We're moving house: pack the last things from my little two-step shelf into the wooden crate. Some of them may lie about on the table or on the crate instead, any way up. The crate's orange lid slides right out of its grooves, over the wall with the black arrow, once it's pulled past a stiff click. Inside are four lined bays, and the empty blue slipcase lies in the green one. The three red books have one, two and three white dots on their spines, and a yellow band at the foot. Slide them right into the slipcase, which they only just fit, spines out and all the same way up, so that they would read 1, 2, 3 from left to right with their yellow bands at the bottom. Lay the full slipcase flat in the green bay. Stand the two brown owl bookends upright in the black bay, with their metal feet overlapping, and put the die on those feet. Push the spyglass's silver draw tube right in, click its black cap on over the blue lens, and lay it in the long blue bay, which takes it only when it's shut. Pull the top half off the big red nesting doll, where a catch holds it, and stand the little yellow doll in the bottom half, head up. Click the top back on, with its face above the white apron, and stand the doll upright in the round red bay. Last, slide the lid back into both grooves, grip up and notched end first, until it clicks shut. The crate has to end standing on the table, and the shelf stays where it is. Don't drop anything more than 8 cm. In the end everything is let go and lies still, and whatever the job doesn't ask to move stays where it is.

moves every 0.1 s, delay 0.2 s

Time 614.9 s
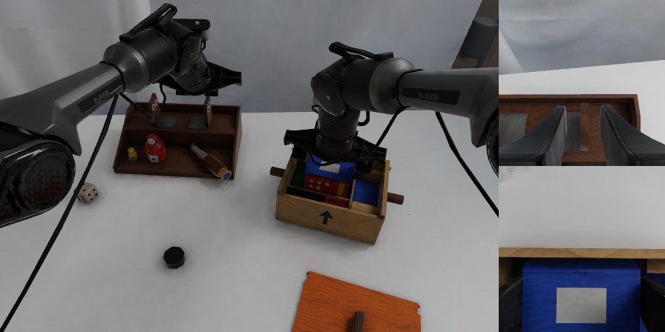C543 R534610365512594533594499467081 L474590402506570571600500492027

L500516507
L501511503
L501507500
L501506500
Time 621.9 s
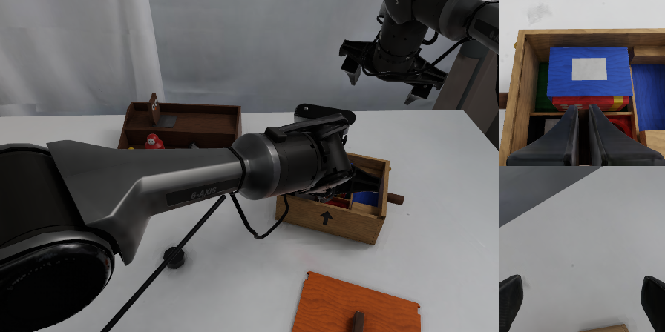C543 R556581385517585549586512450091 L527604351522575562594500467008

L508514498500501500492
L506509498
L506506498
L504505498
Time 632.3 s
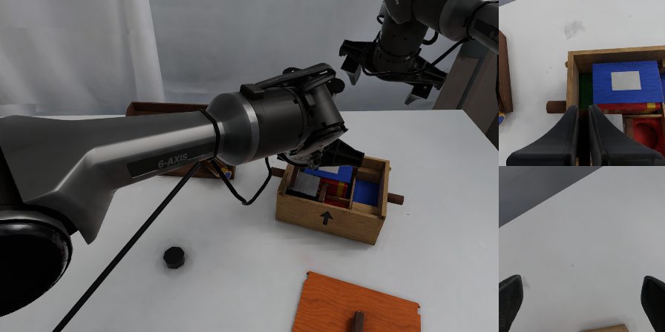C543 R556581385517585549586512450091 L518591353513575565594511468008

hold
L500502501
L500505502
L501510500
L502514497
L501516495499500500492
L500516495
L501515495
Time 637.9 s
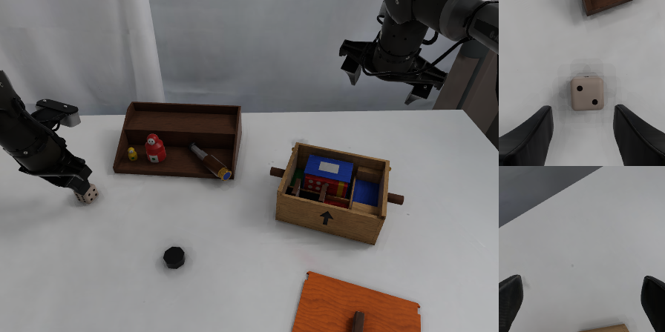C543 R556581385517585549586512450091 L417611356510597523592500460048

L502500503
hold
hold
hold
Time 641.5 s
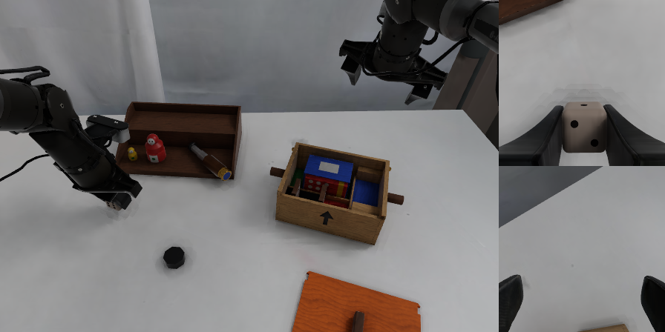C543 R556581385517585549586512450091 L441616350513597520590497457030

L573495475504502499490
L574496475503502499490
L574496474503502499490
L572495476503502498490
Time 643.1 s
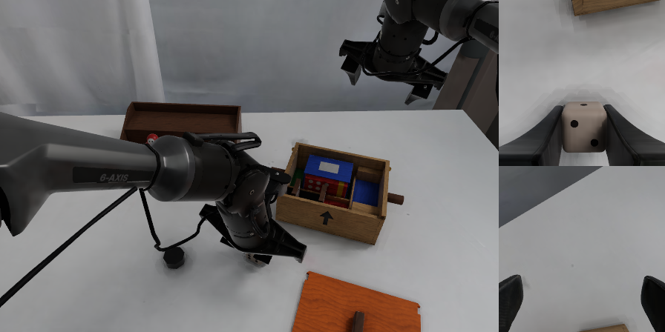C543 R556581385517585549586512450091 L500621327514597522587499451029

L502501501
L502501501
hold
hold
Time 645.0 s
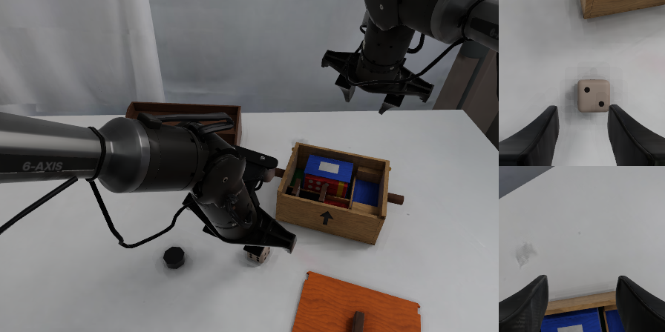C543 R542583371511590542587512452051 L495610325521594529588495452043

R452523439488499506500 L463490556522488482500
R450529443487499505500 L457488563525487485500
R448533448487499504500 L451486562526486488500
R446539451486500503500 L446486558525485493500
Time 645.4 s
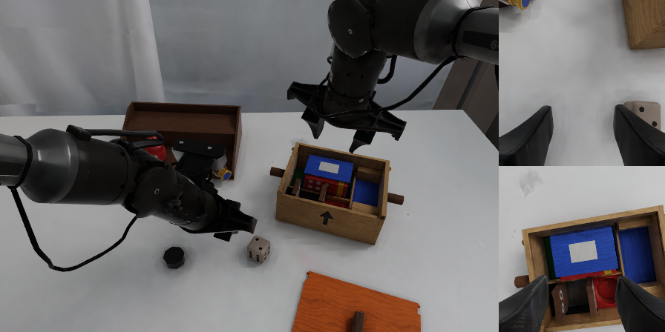C543 R527588352505595532587511453051 L482609339532580550591488461049

R447542453485500502500 L442488555524484496500
R453544456484501500500 L442492555523484499500
R459543458485501498500 L444494555522483501500
R468535463487501498500 L453498552519485502500
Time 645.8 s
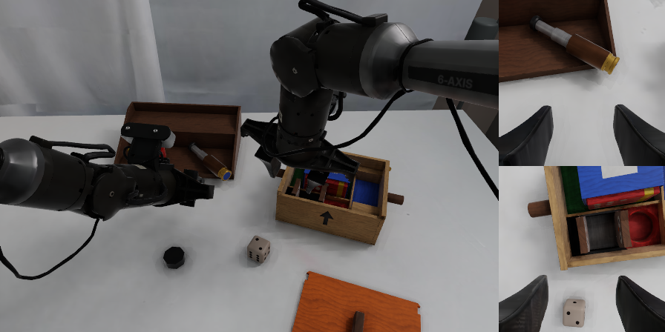C543 R511597340501598522588510453051 L468607355528564571595490471049

R473527469490501498500 L460500550516486503500
R484517480493501499500 L468499543513489503500
R492511488496501499500 L472498535511490503500
R498507493497501499500 L481496522507493502500
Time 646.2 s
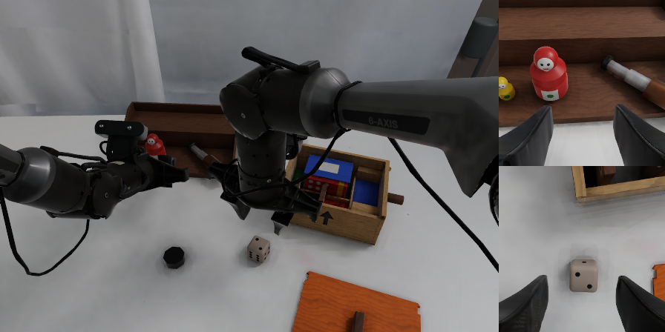C543 R501606330503599511588503453051 L454609370515550585599497484049

R499506495497501499500 L488495513505496501500
R499506495497501499500 L492494507503498500500
R499506495497501499500 L494494506502498500500
R500506495 L495494505
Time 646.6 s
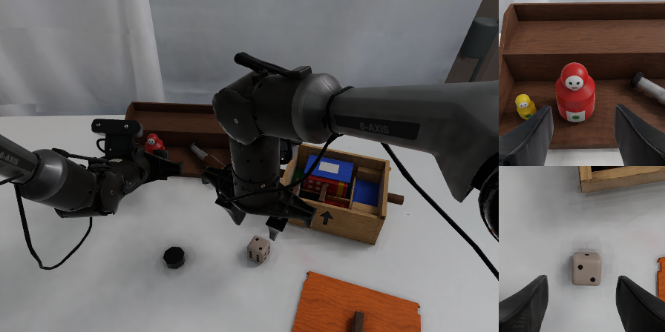C543 R500607329503599510588502453051 L449610376509545589599500490049

R500504497 L495494505
R500502498 L496495504
L496496503
L498498501
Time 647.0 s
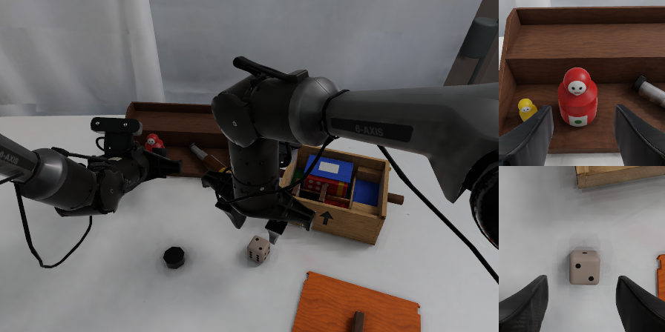C543 R500609328504600508588501452051 L449609377509545589600500490049

hold
hold
hold
R502509502501499499500
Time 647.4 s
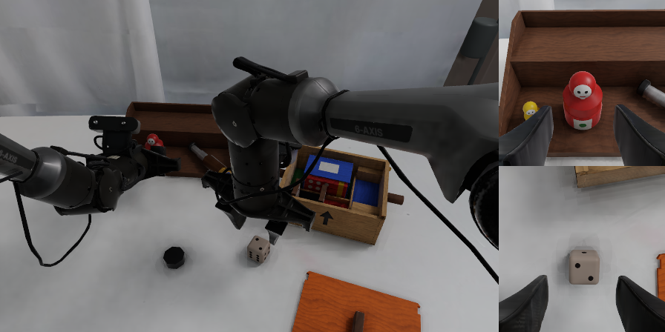C543 R500609328504600507588500452051 L448609378508544589600500491049

R503518504502499499500
R504524504
R503527506
R503524506
R503521506
R502514505
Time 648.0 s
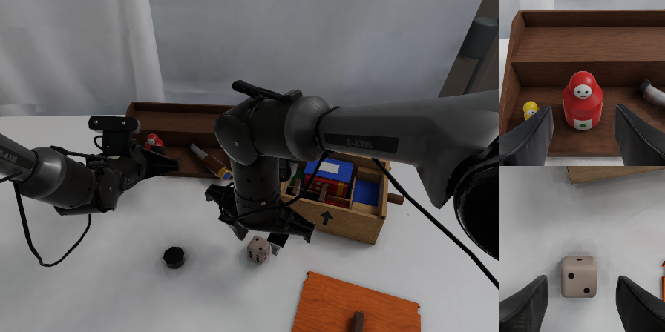C543 R501616327505600507588499452051 L448609378508544589600500491049

R502507505
R502503505
R502501505
R501500503501500500500
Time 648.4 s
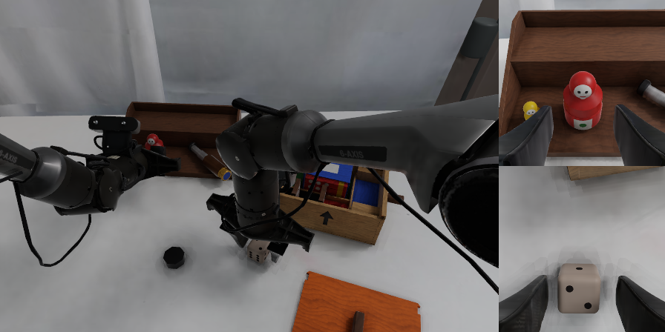C543 R501620327505600507588499452051 L448609378508544589600500491049

R499499502500500500500
R499499501500500500460
R499499502500500500460
R499498502501500501464
R499498502500500501472
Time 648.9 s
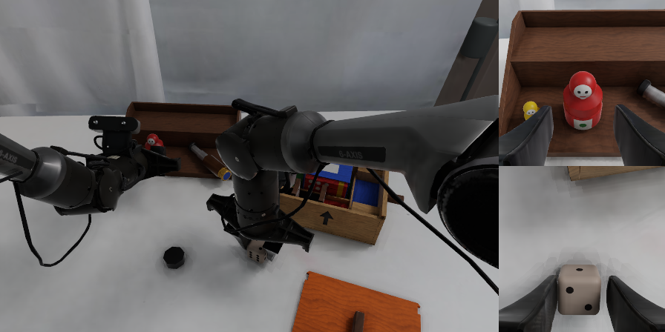C543 R501620327505600507588499452033 L448609378508544589600500491049

R499498502500500501472
R499498502500500501472
R499498502
R499498502
R500499502
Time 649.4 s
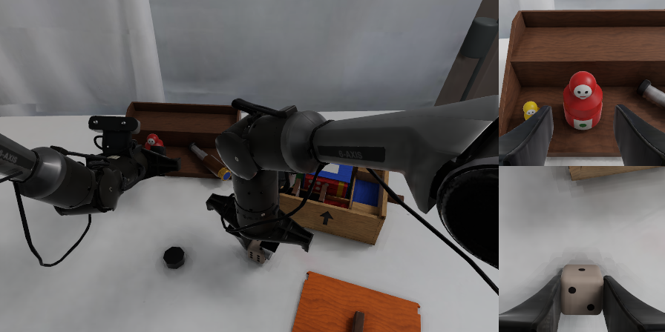C543 R501620327505600507588499452029 L448609378508544589600500491049

hold
hold
hold
hold
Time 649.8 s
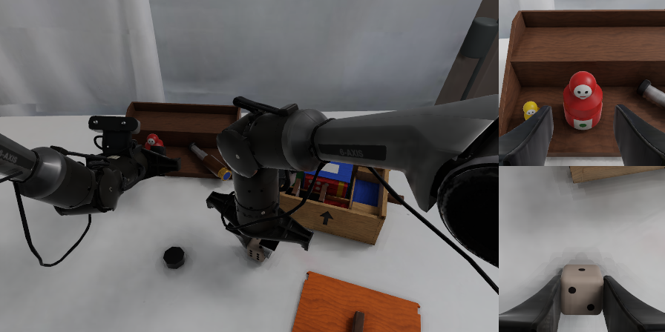C543 R501620328504600507588500452029 L448609378508544589600500491049

R501487500501497499490
R504476501501495499490
R510469503501485500490
R515465505502476501490
R519466506503469501490
R522470504503465501490
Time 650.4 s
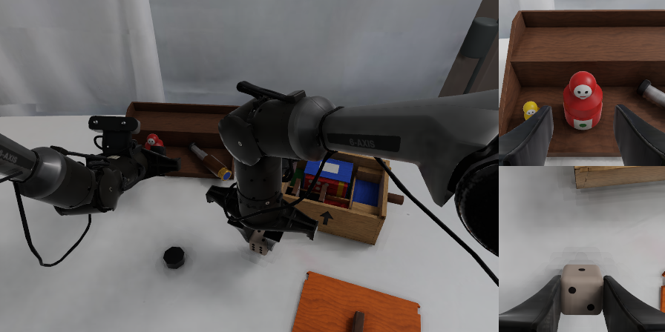C543 R502614329503600508592500461029 L448609378508544589600500491049

R524475501503463499490
R524476500504462499490
R524477500505462499490
R523477502506462499490
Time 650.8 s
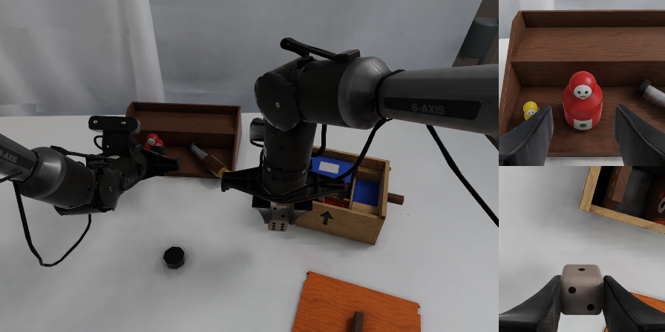C543 R509604331498599511600502498029 L448609378508544589600500491049

R520479505507463499490
R518482507507463498490
R515487511507462497490
R513491515506462496490
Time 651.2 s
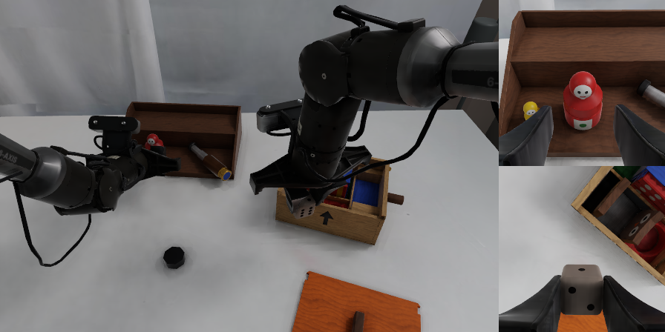C543 R517596332493599513590500544029 L448609378508544589600500491049

R509499523504463495490
R505504530503463495490
R502514531500466494490
R501520530498469494490
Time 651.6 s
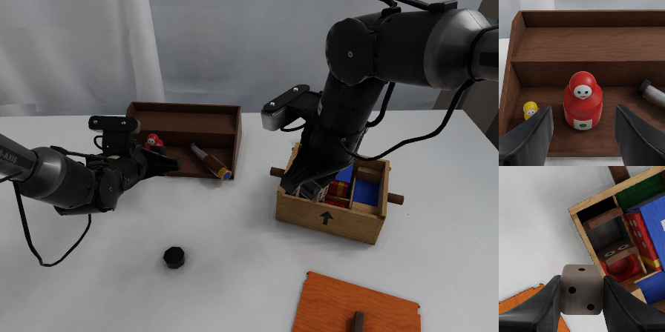C543 R521594340491599515564494577029 L448609378508544589600500491049

R501519524497476496490
R501516519497480497490
R501509510498488498490
R500504503499494499490
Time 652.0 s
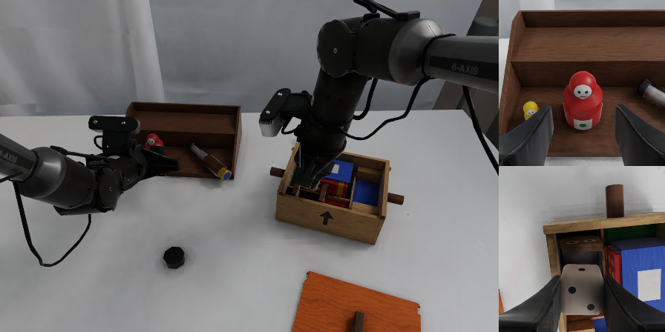C543 R521601349492599510537494593029 L448609378508544589600500491049

hold
hold
hold
R499504499500500501490
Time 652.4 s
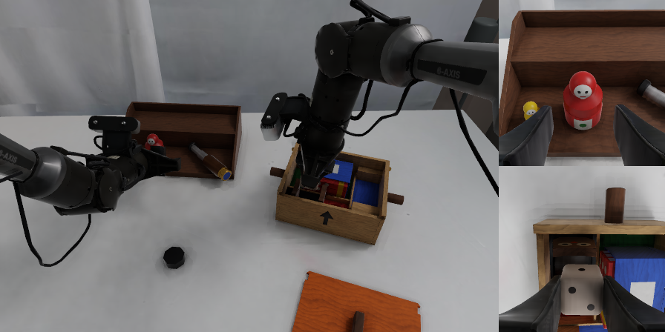C543 R521602350492599508532495594029 L448609378508544589600500491049

R499508499
R499513500
R499518500
R499520501
R500522501
R500521502501500501490
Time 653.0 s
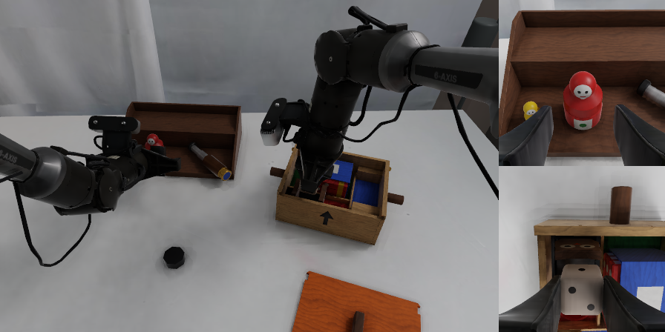C543 R521605349492599508532495595029 L448609378508544589600500491049

R500521502
R501519502
R501518502500500500490
R501513501
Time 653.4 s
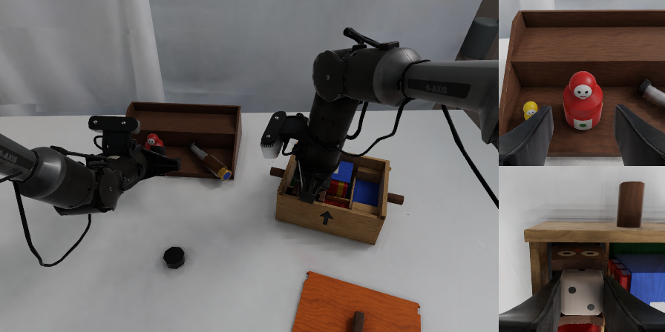C543 R521611350492599508532495595029 L448609378508544589600500491049

R501508501
R501505501
R500504500
R500504501
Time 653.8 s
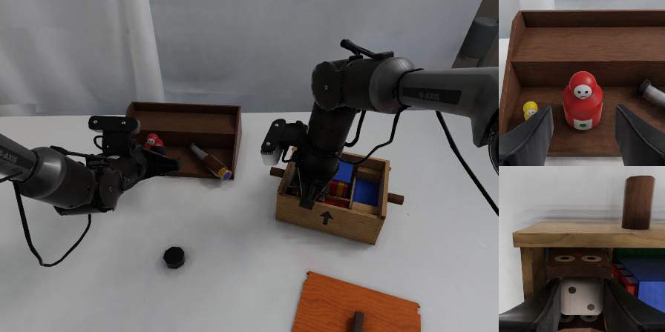C543 R521614350492599507532496595029 L448609378508544589600500491049

R500504500
R500503500
R500502500
hold
hold
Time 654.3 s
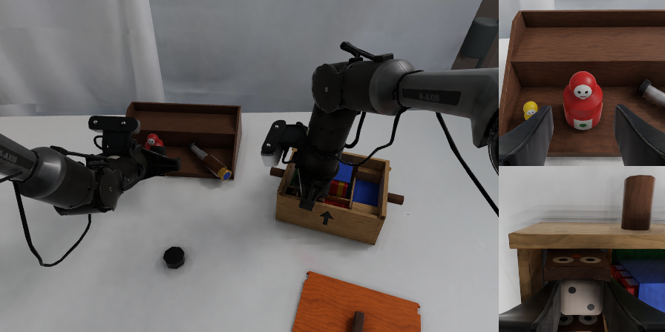C543 R521614350492599508532495595029 L448609378508544589600500491049

hold
R500501500500500500514 L502504506501501499500
L504507512
R501494499 L504513517
R501489497499500500496 L504519518499501500500
R502484496 L503520516
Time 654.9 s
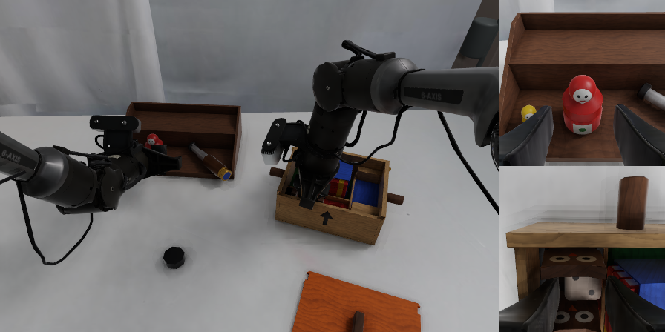C543 R521613351491599509532494594036 L448610380508543590600499491049

R502477496 L503519515497501500500
R502472498 L503515510
R502469500 L502511505
R501476501 L502508501
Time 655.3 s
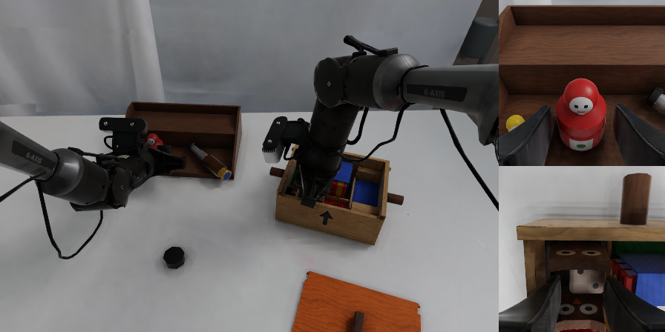C543 R522611349492599507532496595032 L449614384508543590600499491049

R501483501 L501507500
R501488501 L500505501499501500500
R500489501 L499504502500500500500
R500489502 L499503502500500500460
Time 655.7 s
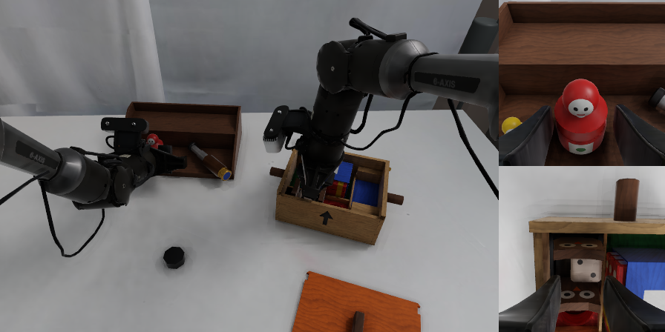C543 R522607349491599507532496595032 L449614385508544590600499491049

R500490502 L500503502500500500460
R501494501 L500502502501500500463
R501497500 L500502502501500500463
L500502502500500500463
